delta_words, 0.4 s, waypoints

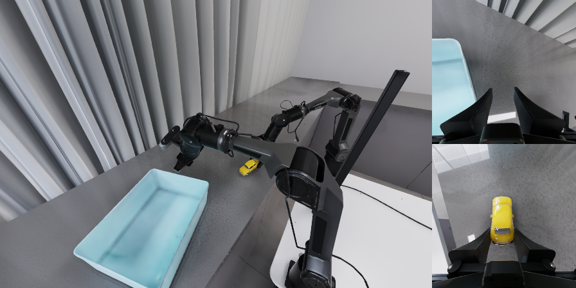R 186 500 590, -40 89 -22, -53 -3 84, 42. L -100 377 480, -20 82 54, 51 -38 77, 40. Camera 533, 0 55 83, 100 0 0

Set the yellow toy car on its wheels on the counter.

R left 17 down 7 near 5 tipnear 4 ccw 10 tipleft 4 close 5 L right 46 down 25 away 21 tipnear 1 cw 1 tipright 6 open 1
